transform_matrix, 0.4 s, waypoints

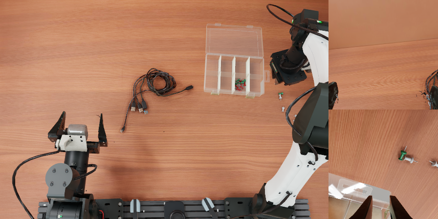R 388 -333 72, -4 1 -100, -96 -28 4, 18. L 244 240 173, 100 -3 -9, -4 -99 -13, 93. Camera 43 19 881, 30 1 -96, -1 -100 -1
right matrix: 0.279 -0.959 -0.044 0.388 -0.960 -0.279 0.006 -0.333 -0.018 0.041 -0.999 0.072; gripper: 0.018
left matrix: 0.083 -0.042 0.996 0.244 -0.134 -0.991 -0.031 0.240 0.987 -0.131 -0.088 0.173; gripper: 0.093

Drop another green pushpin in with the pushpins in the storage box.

right matrix: 0.368 -0.930 -0.013 0.366 -0.930 -0.368 0.003 -0.479 -0.008 0.011 -1.000 0.063
left matrix: 0.083 -0.042 0.996 0.244 -0.134 -0.991 -0.031 0.240 0.988 -0.131 -0.087 0.174
